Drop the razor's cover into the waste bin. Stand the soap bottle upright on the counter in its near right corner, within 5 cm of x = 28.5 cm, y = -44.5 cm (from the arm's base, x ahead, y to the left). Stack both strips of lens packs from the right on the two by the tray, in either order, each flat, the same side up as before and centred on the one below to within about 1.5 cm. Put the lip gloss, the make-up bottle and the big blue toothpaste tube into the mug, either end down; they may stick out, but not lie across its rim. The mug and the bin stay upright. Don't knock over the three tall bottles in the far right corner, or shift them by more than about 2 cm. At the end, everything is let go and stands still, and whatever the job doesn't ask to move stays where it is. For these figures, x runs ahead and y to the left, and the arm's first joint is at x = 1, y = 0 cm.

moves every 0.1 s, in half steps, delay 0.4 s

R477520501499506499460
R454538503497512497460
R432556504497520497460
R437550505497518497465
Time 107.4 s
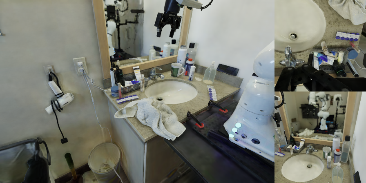C530 R535531437484599505417490445088e625453344

R432554507497518497474
R431554510499520496483
R424556511499522496492
R440546510499518496500
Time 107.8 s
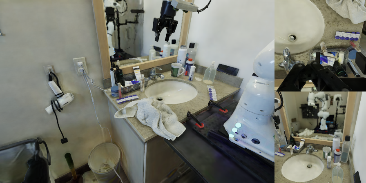C530 R532535436486599505415490448066e623453346

R438550512499520496500
R435552514499522496500
R427558514500524494500
R438548512500518494500
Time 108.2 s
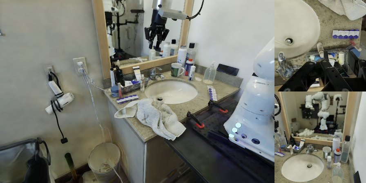C530 R521544436488599504411491456040e615452354

R436550512500518494500
R431552513499520496500
R424558511499522496500
R437548510499518496500
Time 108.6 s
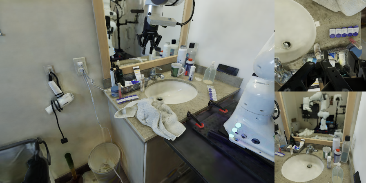C530 R513550437490599503407492464040e609452360

R433552509499518496500
R430554511499520496500
R421558511499522496500
R436548509500518497500
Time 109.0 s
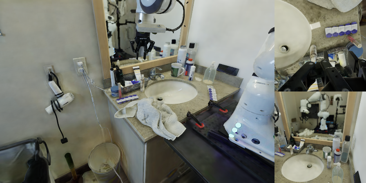C530 R503559437493600503404494474040e600454369

R430552508500518497500
R429554510500520494500
R426556510500522494500
R436550509499518496500
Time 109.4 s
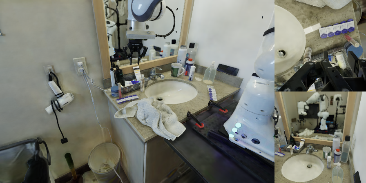C530 R496565438495600502402495481040e593457376

R444546509499518496500
R453540510500516494500
R460532512500514494500
R467528508500512494500
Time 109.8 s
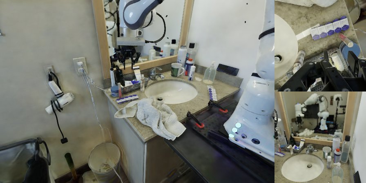C530 R485574438497600501400497491040e584463383

R474524507500510494500
R483518507502510493500
R488514505502508493500
R490512504502508493500
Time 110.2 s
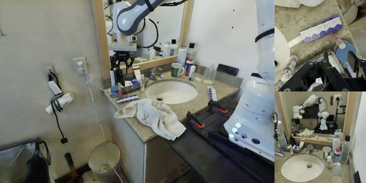C530 R477580439497600500400497497040e578468388

R491512502502508493500
R493514504502508493500
R496510504502506493500
R501508504502504493500
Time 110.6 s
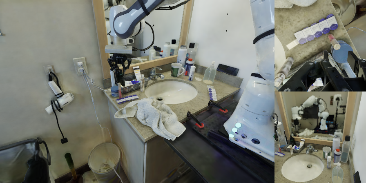C530 R473583439497600499400497501040e574471390

R505504503502504493500
R508500503503502495500
R510500502503502495500
R510500502503502495500
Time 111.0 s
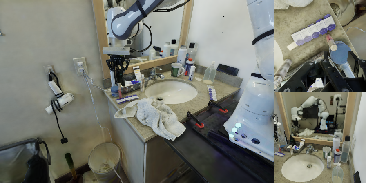C530 R471585439498600499400498503040e572473391

R508500501
R506498500
R504498499
hold
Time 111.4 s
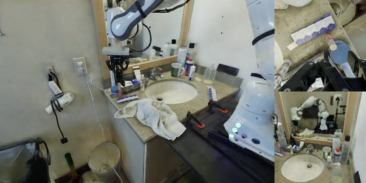C530 R471585440499600499400499503040e572474391

hold
hold
R499520499
R496538498
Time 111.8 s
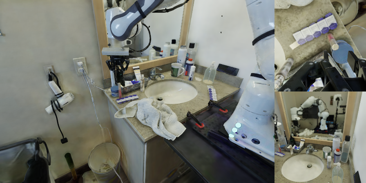C530 R472585440500600500400500504040e571474391

R494550500
R492556499
R487548501
R486540502
R487532503
R487528503
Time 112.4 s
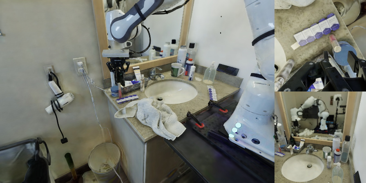C530 R472588439502600500400502504040e570475391

R488528505
R488528505
R488528505
R489524502
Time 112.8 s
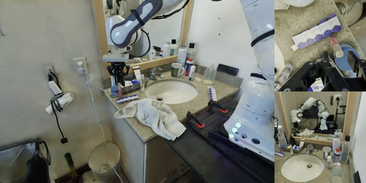C530 R472594439503600499400503504040e569477392

R489518502
R489512502
R489510502
R490508504
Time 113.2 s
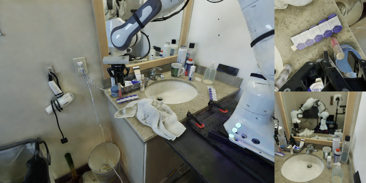C530 R472597439503600499400503504040e568478393

R491508502
R497506500
R500504500
hold
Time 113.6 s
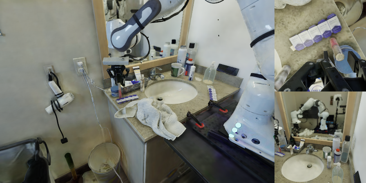C530 R472597439502600500400502504040e567479393

hold
hold
hold
hold
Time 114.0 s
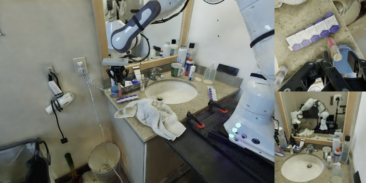C530 R470599440500600500400500504040e567479393

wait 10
R501498499500500500460
R501498499500500500460
R501500499499500501463
R500500500499500501472
R500500500499500501481
R500500500499500501483
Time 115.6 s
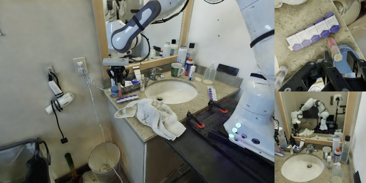C530 R471598440500600500400500504033e567479393

R500500500499500501483
R500460500497500500483
R499418499
R503380500
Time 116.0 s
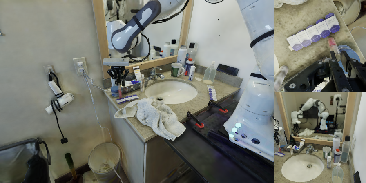C530 R471598440500600500400500504017e568478393

R508356501
R522352507
R533360516493498498490
R555380535493500498490
R571394550493504498490
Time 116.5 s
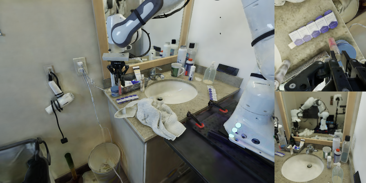C530 R471592441500600502400499505017e569476392

R577426554493508498490
R579450553492508499490
R576468547492508499490
R556484528492504499490
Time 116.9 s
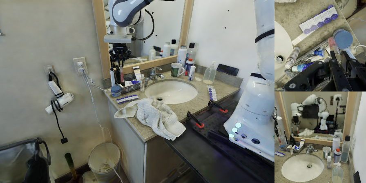C530 R477569446500600503400500507017e577468387

R555492526492504499490
R558496529493504498490
R566496538494504500490
R553496530493502501490
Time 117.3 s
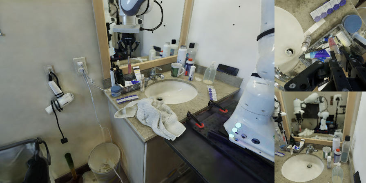C530 R488560457500600503401499514017e584465387

R555496532493502501490
R556498536494502502490
R561500542494504502490
R548500533494502502490
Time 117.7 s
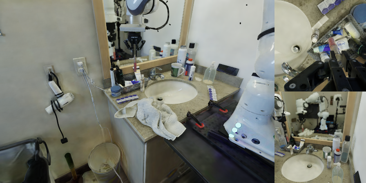C530 R497560463501600502402500519017e587463387

R547500536496502504490
R550500539496502504490
R557502546496504504490
R543500537
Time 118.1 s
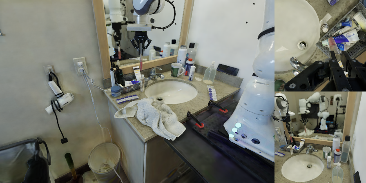C530 R506560469502600502403501523017e589463388

R543502540497502505490
R544502544497502505490
R552502550498502504490
R539502541
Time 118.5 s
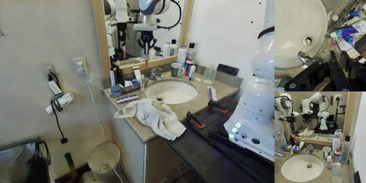C530 R517561478502600501404502528017e592462389

R540502542497502505490
R541504546497502505490
R549506555497504505490
R535506546
